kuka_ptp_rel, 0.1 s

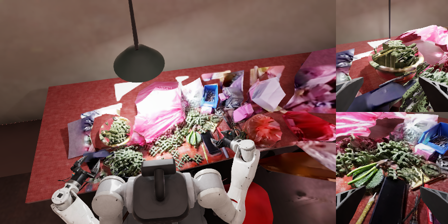R joints -109 -64 134 -115 -7 38 76, 353 -370 153, 67 39 -63, 51 -86 1, 80. L joints 125 -82 -149 -109 -19 8 -74, 257 404 154, 89 -38 -27, -40 -92 -1, 80. Camera -137 -22 1260, 53 -4 -85, -7 -100 0

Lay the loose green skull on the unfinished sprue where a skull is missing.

R: PTP_REL {A1 -0.83, A2 5.82, A3 -4.59, A4 -0.90, A5 2.12, A6 -0.27, A7 -0.22}
